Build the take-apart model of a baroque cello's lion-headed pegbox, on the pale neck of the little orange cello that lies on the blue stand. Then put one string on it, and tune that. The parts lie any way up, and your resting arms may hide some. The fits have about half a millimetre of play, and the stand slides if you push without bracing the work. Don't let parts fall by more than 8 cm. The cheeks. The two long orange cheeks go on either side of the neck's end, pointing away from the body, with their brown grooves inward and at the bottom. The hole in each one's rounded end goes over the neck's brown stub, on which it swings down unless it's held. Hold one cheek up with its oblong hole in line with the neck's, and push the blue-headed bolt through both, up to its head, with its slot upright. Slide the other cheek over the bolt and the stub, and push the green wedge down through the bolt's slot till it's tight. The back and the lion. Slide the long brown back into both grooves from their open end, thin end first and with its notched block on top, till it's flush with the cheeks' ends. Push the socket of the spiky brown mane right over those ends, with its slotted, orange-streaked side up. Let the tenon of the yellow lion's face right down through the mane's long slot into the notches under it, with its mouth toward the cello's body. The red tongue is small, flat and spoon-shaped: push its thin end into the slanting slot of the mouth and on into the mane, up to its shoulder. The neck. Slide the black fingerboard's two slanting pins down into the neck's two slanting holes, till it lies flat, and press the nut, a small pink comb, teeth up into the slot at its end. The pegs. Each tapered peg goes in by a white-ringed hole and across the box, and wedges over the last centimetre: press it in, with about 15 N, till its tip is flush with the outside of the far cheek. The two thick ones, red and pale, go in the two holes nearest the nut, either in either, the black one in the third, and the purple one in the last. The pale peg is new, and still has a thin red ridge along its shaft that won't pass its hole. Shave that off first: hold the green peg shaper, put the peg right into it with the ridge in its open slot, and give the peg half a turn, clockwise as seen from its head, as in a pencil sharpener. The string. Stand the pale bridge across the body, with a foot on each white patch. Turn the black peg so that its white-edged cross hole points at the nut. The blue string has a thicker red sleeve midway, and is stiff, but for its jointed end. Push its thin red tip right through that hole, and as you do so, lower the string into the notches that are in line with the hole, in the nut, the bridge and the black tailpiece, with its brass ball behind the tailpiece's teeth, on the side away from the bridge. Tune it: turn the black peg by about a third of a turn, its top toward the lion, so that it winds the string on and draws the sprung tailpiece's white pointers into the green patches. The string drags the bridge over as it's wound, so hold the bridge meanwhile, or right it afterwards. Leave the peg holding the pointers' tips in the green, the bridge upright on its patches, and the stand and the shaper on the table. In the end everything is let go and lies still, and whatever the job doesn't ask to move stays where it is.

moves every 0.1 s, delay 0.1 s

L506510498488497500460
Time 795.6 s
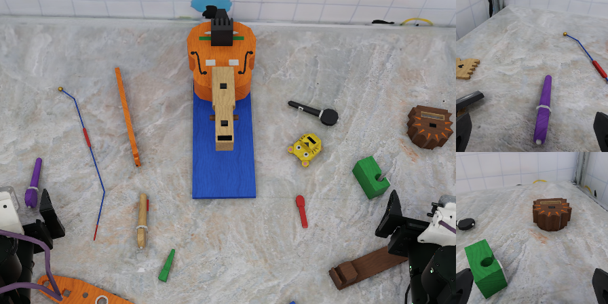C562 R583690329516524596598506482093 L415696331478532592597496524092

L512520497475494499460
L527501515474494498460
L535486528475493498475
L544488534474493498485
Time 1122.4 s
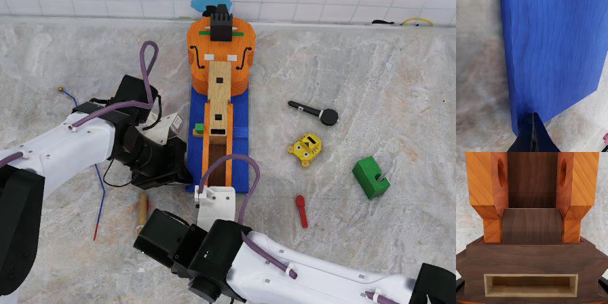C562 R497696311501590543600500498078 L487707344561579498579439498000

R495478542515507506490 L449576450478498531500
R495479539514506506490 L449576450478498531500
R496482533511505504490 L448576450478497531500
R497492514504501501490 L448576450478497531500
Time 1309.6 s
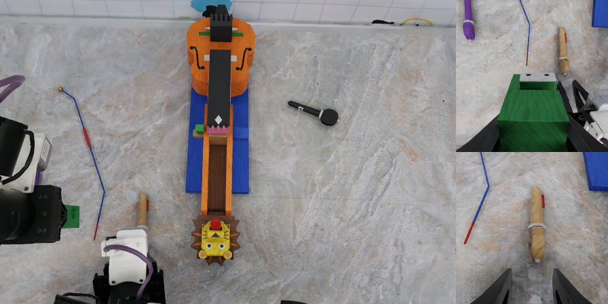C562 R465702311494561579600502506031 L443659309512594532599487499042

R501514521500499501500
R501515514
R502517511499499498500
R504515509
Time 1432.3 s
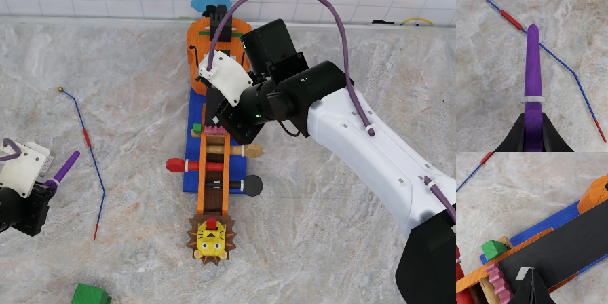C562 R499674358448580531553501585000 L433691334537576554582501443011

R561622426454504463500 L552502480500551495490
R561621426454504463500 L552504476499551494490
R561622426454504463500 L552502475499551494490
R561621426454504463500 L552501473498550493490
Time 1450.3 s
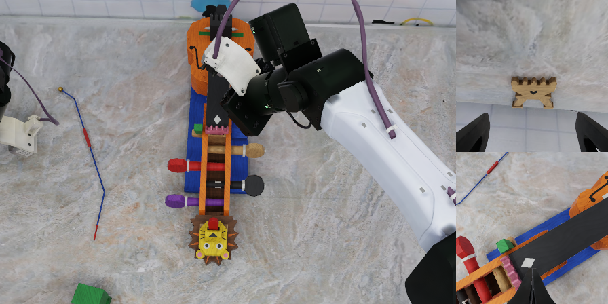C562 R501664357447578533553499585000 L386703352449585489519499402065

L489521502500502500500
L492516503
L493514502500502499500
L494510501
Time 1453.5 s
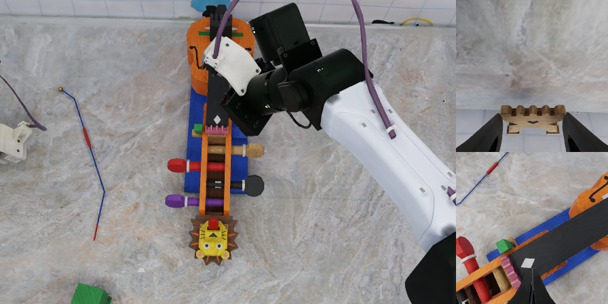C562 R501664357447578533553499585000 L383699352450586489517498401045

L501491501
hold
L500503499
L500503500
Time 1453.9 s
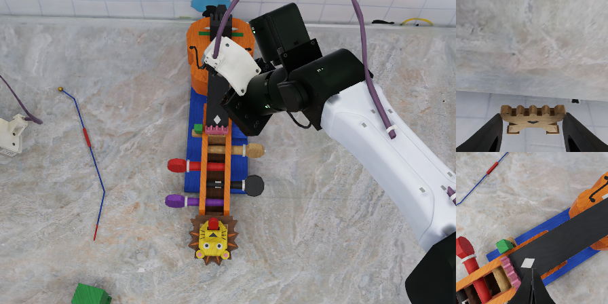C562 R501664357447578533553499585000 L383697352449586490517498401045

L500503501
L500503501
L500503501
L500503501
L500503501
L500503501
L500503501
L500503501
L500503501
L499503501
L499503500
L499503500
L499502500
R510500493498504500500 L509496516511493501490
R520499486495509499500 L519490531521487502490
R537496471493515499500 L535482549532483501490
R549479461494519500500 L546477561538481499490
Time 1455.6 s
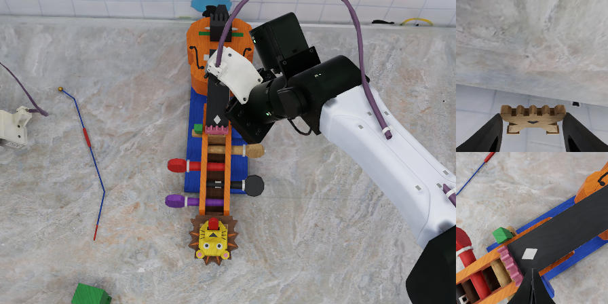C562 R506672351452583528558507581000 L390693360448586501526517405045

R555467456497521500500 L553476563541480496490
R556464458498521500500 L556477563542479492490
R551476461496519498500 L559478557541480488490
R546487463494517497500 L561478556540480485490
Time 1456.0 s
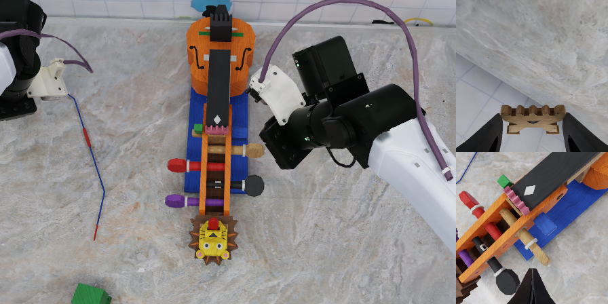C562 R521664340455583534571510570000 L409685377450583525542548423045

R536493470495513496500 L565477553540481481490
R530493475496510496500 L568476553540482478490
R521491483499507497500 L572476548539483475490
R516491488500505497500 L575475546538484473490
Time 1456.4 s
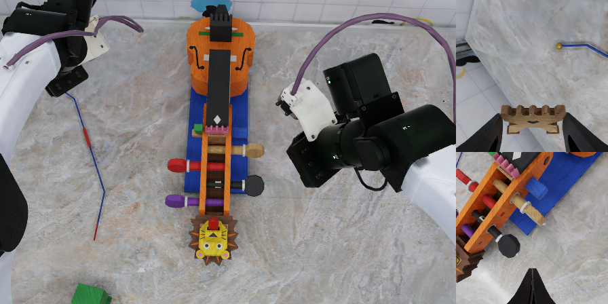C562 R526664335458584534576512564000 L431678390458578546561562450045

R512492491500504497500 L578475542537486469490
R511492492500504497500 L581474539537487467490
R511492492500504497500 L582473534535488464490
R511491492501504497500 L584470532534488462490
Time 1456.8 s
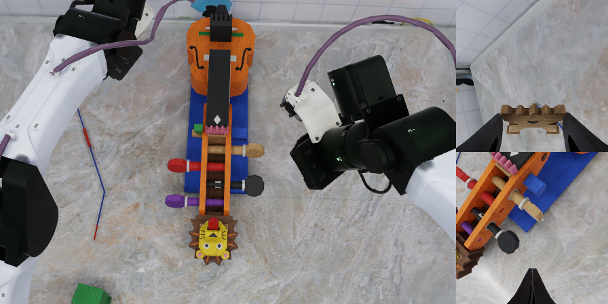C562 R527663334459585534576512563000 L456672397471571564580554476045

R509491493501503498500 L586469527532490459490
R506494495 L587469523531491457490
R503498498 L583472516527493458490
R501502500 L580473512525495460490
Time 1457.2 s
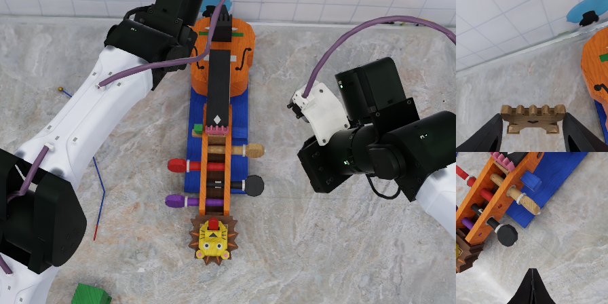C562 R529661333461585536578510562000 L478668399486563577594532491045

L568475509520497465490
L557477508517499470490
L539485509513500478490
L527490510511501483490
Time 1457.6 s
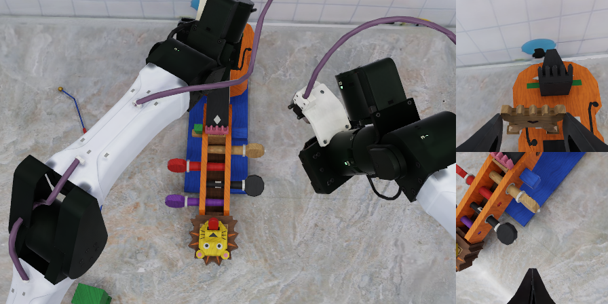C562 R529661332461585535578510562000 L498665397499554584600508496045

L516498511509501488490
L510507510507501492490
L507513507505501494490
L506513506504501495490
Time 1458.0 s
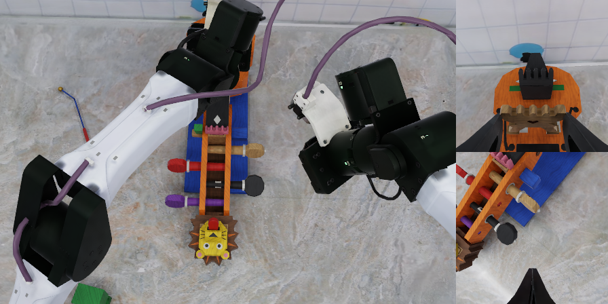C562 R529661332461585535578510562000 L499669398500553584600505497045

L505505507505501495490
L506497508506502495490
L506493508506502495490
L506492508506502495490
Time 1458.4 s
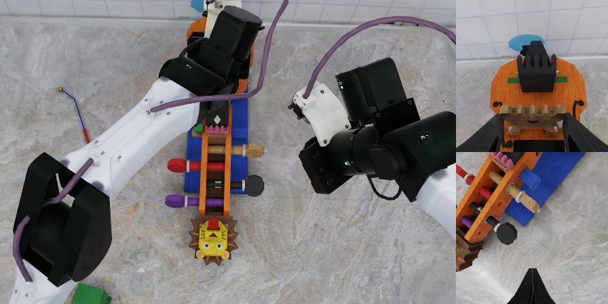C562 R529661332461585535578510562000 L499672397500554584600505497045

L505493507505502495490
L505493507505502495490
L505493506505502496490
L505491505505501496490
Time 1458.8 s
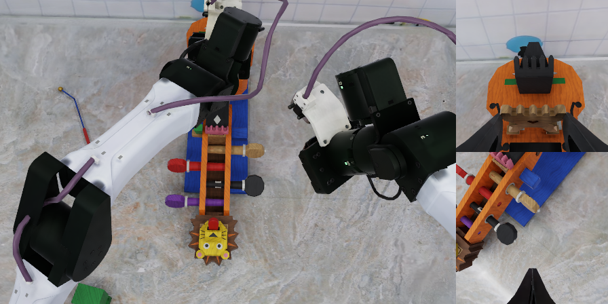C562 R529661332461585535578510562000 L500672398502553585600503496045

L504490504504501497490
L502491503503500498490
L500494501
L500496500
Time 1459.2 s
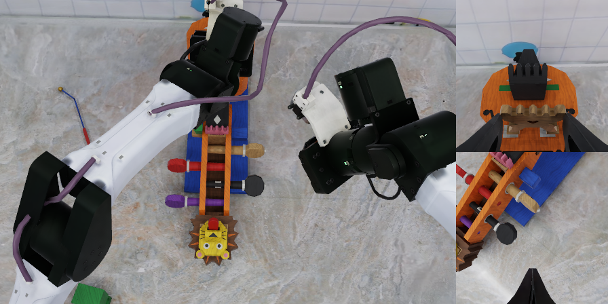C562 R529662333461585535578510562000 L501671399504550587600500495045

L500497500
L499497499
L499498499
L499498499
L499498500
L499498499
L499498499
L499498500
L499498500
L499498500
L499498499
L499498499
L499498500
L495502501
L491507502500498500490
L491507502
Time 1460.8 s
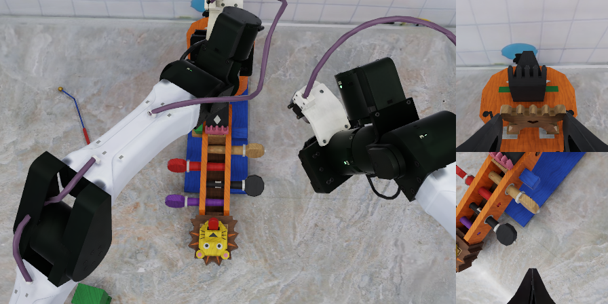C562 R529661333461585535578510562000 L501672399504551586600501495045

L492504502
L493497504
L493497504
L493497504
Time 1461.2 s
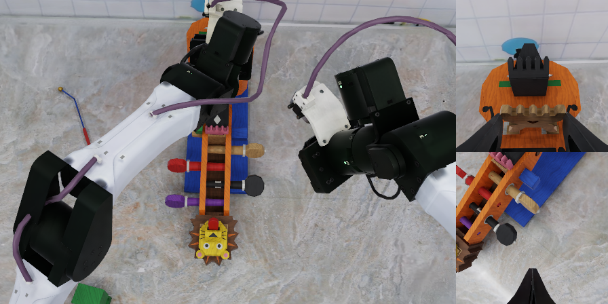C562 R529661333461585535578510562000 L501673399503551586600501495045

L493497503
L493497503
L494497502
L495497501
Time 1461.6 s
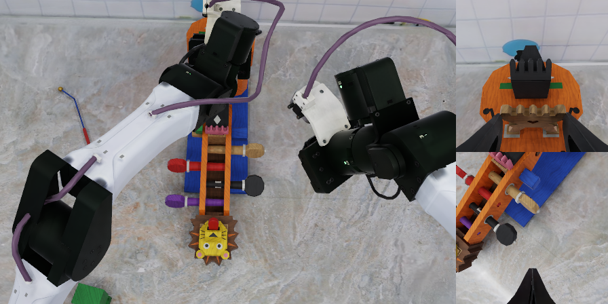C562 R529661333461585535578510562000 L500673399503550587600500496045

L497497500
L499497499
L500497499
L500497498
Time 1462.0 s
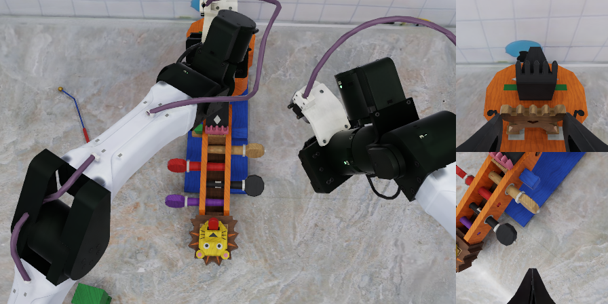C562 R529661333461585535578510562000 L499673400503550587600500497045

L501497499
L501498499
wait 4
L501501500
L501503499
L501504498499500501490
L500517495495501503490
L498529492491501505490
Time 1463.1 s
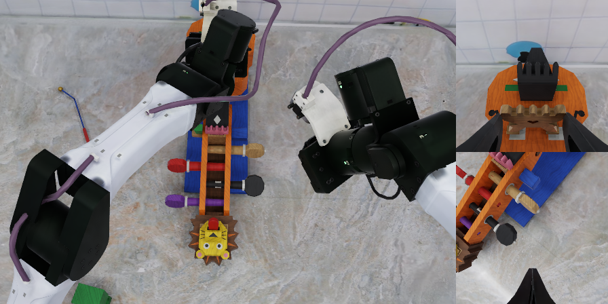C562 R529661333461585535578510562000 L498673400502550587600500497045

L499527493492501504490
L500525494493501504490
L501513497497501502490
L502501500501501500490
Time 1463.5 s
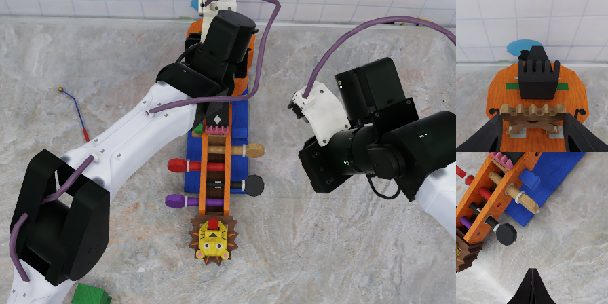C562 R529661333461585535578510562000 L498673399502550586600500498045

L502501500
L502502500
L502502500
L502502500
L502502501
L502502501
L502502501
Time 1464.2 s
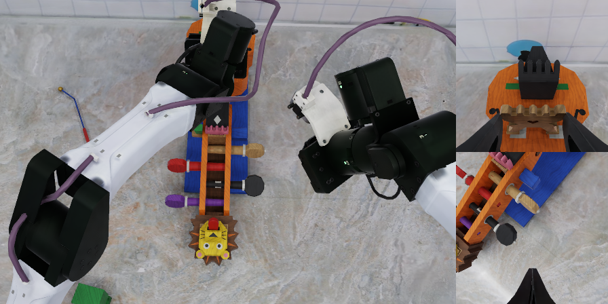C562 R529661333461585535578510562000 L498673399502550587600500498045

L502502500
L502502500
L501502500
L501502500
L501502500
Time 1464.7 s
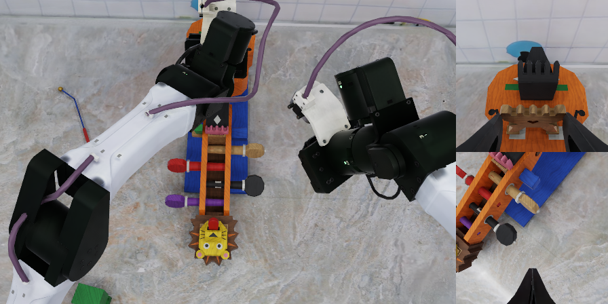C562 R529661333461585535578510562000 L498673400502549587600500497045

hold
L501502500
L501502500
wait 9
L500497500
L499493500
L499492500
L499492500
L504493498
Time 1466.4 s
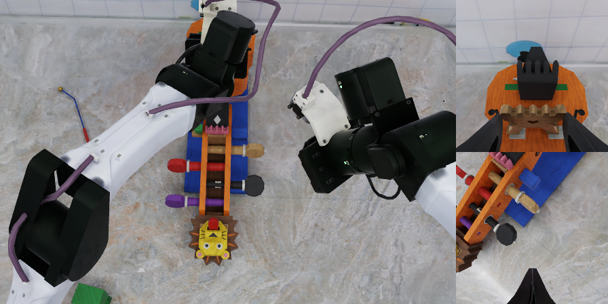C562 R529661333461585535578510562000 L499673399503550587600500497045

L508495497500501500490
L508495497
L504496498
L504497498
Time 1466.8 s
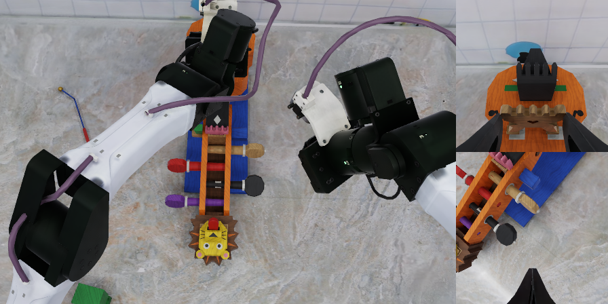C562 R529661333461585535578510562000 L499672399503550587600500497045

L503497499
L503497499
L502497499
L502498499
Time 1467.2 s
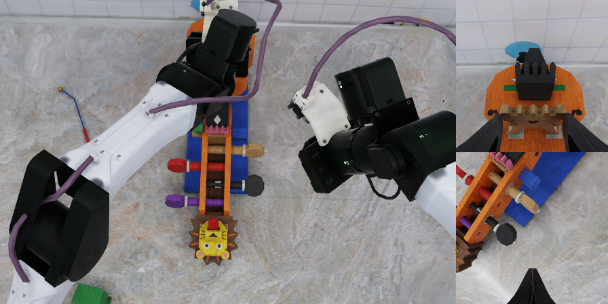C562 R529661333461585535578510562000 L499672399503550587600500496045

hold
hold
hold
hold
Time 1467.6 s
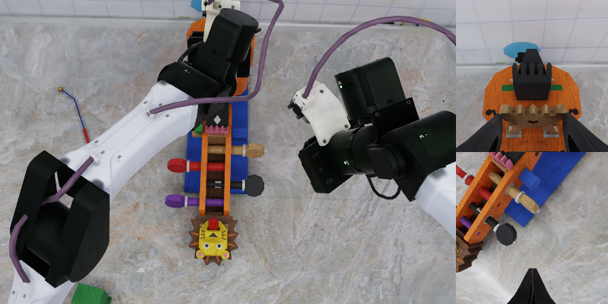C562 R529661333461585535578510562000 L500672399503550587600500496045

hold
L499502501
L499504501
L499504501
L499504501
L499504501
L499504501
L499504501
L499504501
L499504501
L500503501
L499503500
L499503500
L499504500
L499503500
L499502500
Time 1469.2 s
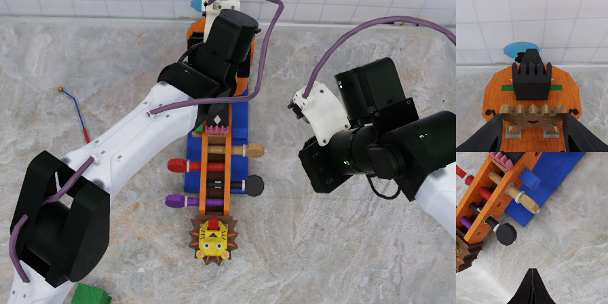C562 R529661333461585535578510562000 L500672399504550587600500496045

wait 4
L500501500
L500502500
L500504500
L500505499499500500490
L499517496495501502490
L498527493492501504490
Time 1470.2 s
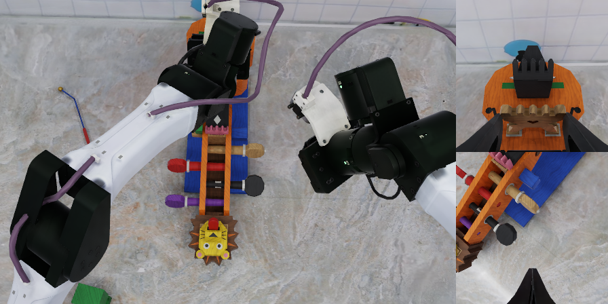C562 R529661333461585535578510562000 L499673399503550587600501496045

L499525494492501504490
L499523495493501504490
L500511498497500502490
L501499501501500499490
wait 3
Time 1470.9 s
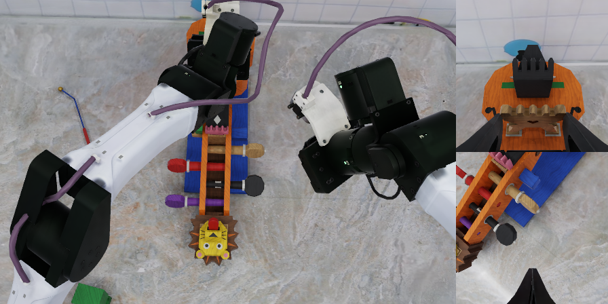C562 R529661333461585535578510562000 L500673399503550587600500496045

hold
hold
hold
L500501500499500500522
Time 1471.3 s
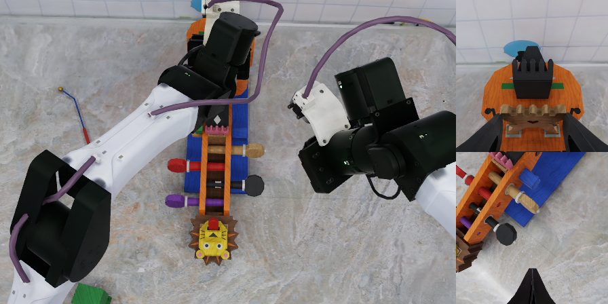C562 R529661333461585535578510562000 L500673399503549587600500496045

L500501500499500500522
L500501500499500500520
hold
hold
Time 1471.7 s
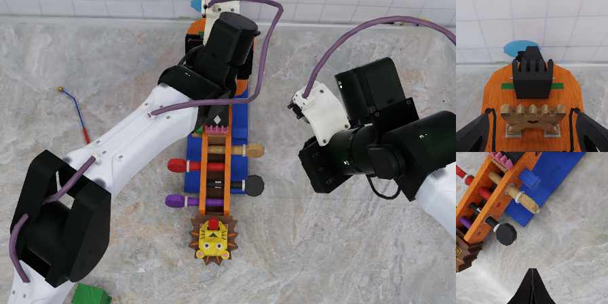C562 R529661333461585535578510562000 L500673399503549587600500496065

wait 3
L500494488
L498487477500499500500
L496484459497499501500
L496472446496499500500
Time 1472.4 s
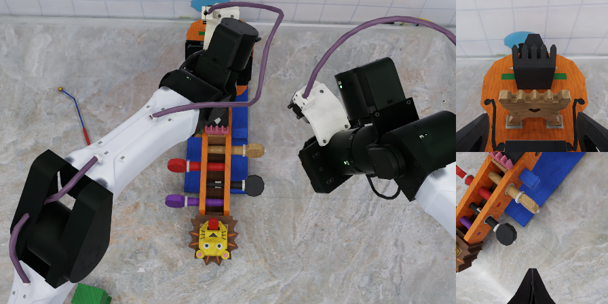C562 R529661333461585535578510562000 L499677393502554584600502497065

L476471439486497498500
L454474439477493496500
L433482444469489494500
L418494447463487493500
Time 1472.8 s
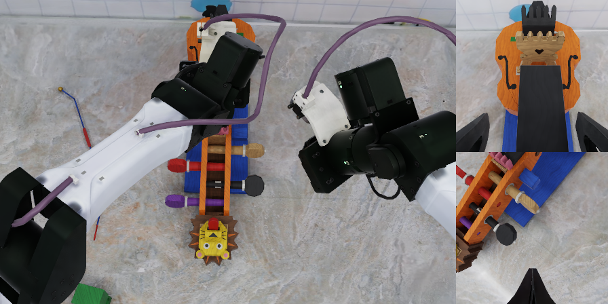C562 R529661333461585535578510562000 L493671379500566575600500500065

L413508454460487492500
L418512458460488491500
L426516463462489490500
L432521467463490490500
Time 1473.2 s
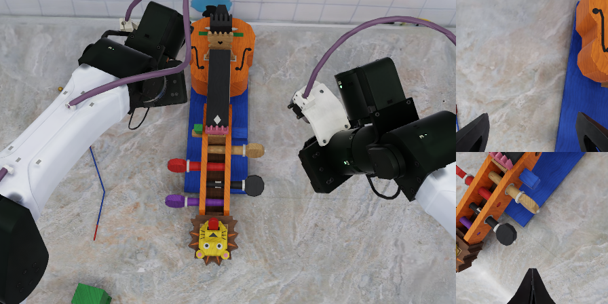C562 R529661333461585535578510562000 L461675372495590544598496520065

L438537474463491491460
L441553476462492493460
L451553479466494494479
L459543482472496494500
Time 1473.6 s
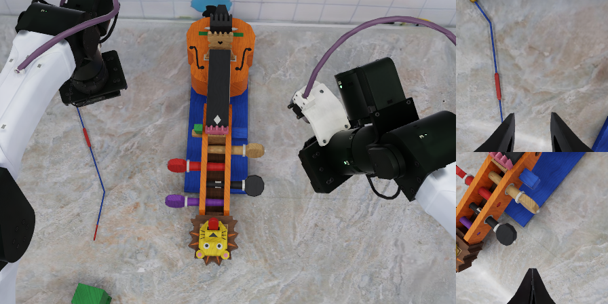C562 R529661333461585535578510562000 L442688373495598518594498535026

L473526487481498495500
L481515492487499495500
L491506489491501496500
L498502487492503497500
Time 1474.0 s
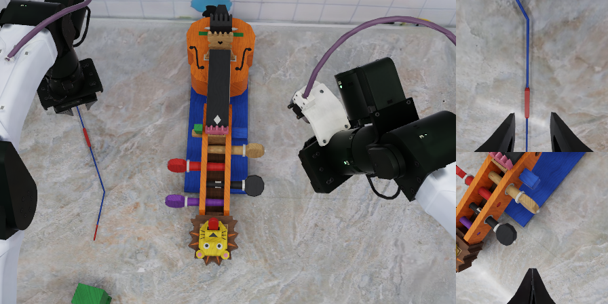C562 R529661333461585535578510562000 L434695375497600508592500540026

L500501484492503497500
L500500485493503497500
L501501486493503497500
L500502485493503497500
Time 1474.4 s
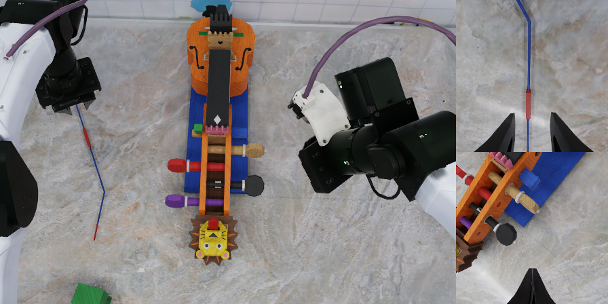C562 R529661333461585535578510562000 L435695374498600505592500539026

L499501488494502498500
L499501492496501499500
L499501495
hold
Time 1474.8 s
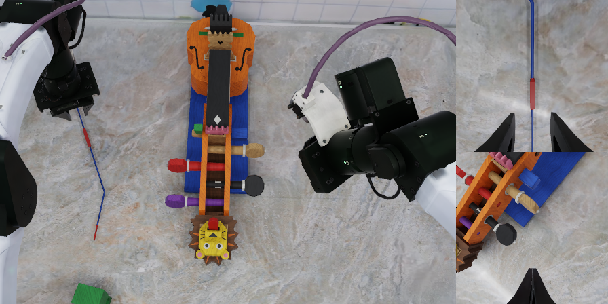C562 R529661333461585535578510562000 L434695371499600501593500537026

hold
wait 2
L502510506504500500500
L504520511507500500500
L504527509506500500500
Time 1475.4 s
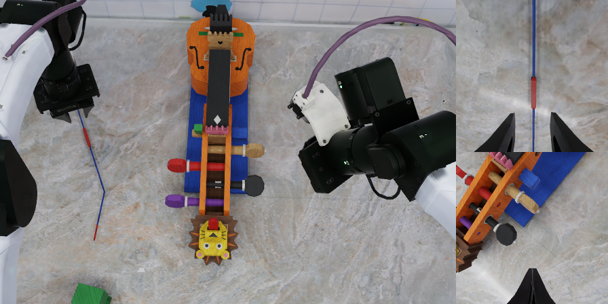C562 R529661333461585535578510562000 L434701370499600497593502537026

L504518512508500500500
L504505515510500500500
L504501512509501500500
L504499509507500500500
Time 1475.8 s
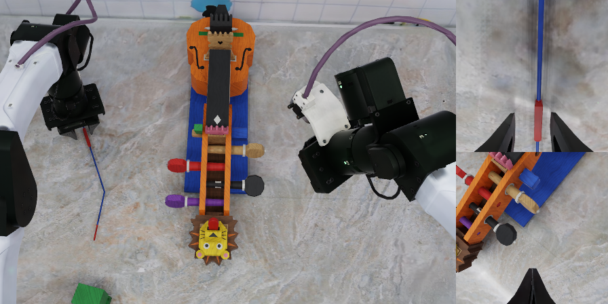C562 R529661333461585535578510562000 L434710369499600497593502537026

L503497507506500500500
L503497507506500500500
L503497506506501500500
L503497507505501500500
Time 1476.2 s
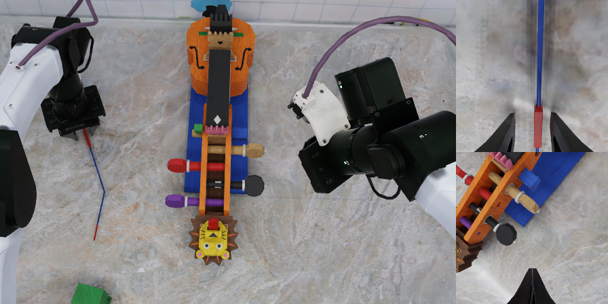C562 R529661333461585535578510562000 L434710369499600498593502537026

L503497507505500500500
L503497507505500500500
L503497507505500500500
L503497505504500501500
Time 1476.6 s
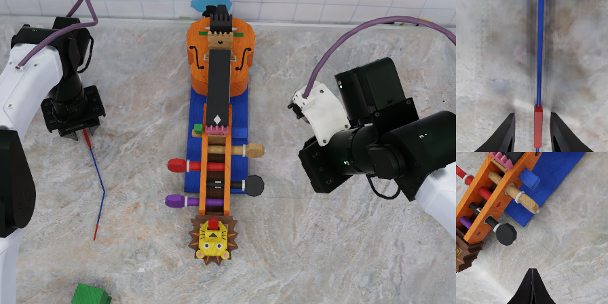C562 R529661333461585535578510562000 L434710369499600498593502537026

L503497505504500501500
L503495505504500500500
L502493504503500500500
L502493505503500500474
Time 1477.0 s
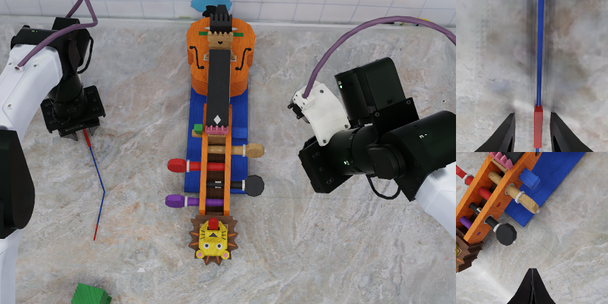C562 R529661333461585535578510562000 L434710369499600499593501537026

L502493505503500500474
L502493504503500500492
L501493502502500500495
L501481497500500501495
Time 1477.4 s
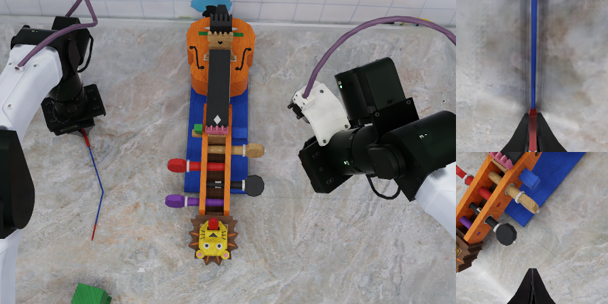C562 R529661333461585535578510562000 L434710371499600500593500537005

L500469492497500501495
L500461497500500500495
L501456503502500500495
L501470499
L501479495
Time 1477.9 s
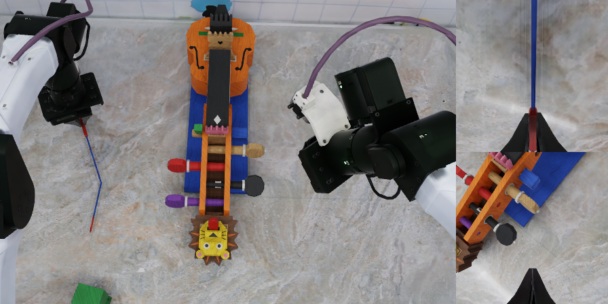C562 R529661333461585535578510562000 L435700374500600505593498537005

L500491491497500501495
L500493491497500501495
L500493493
L500493493
